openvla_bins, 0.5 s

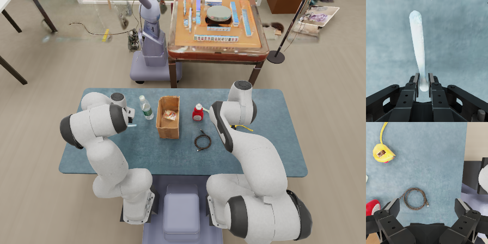R 245 28 1046, 2 54 84, -2 84 -54, 85. L -416 26 1320, -19 50 85, 0 86 -51, 14. Camera 1224, -1 -50 -87

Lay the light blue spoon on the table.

128 128 128 128 128 128 255 125 137 143 128 129 129 0
